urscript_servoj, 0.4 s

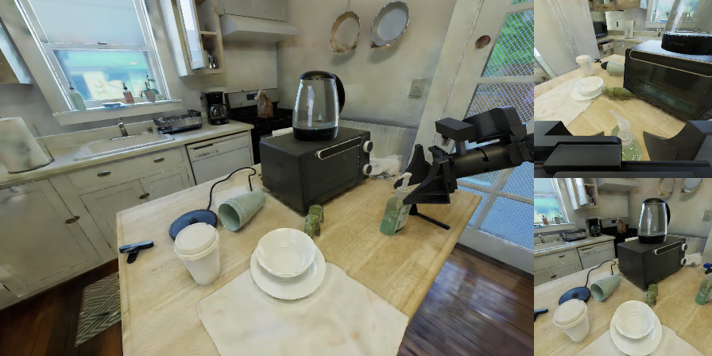R joints -22 93 56 1 -50 -27, 418 -39 122, 77 52 -37, 56 -83 -2, 74. Camera 308 472 398, 71 -54 -46, -63 -77 -7
servoj([-0.3781, 1.6173, 0.9808, 0.0190, -0.8799, -0.4769])
rq_move(0)

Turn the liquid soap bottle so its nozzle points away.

servoj([-0.3754, 1.6182, 0.9941, 0.0217, -0.8661, -0.4655])
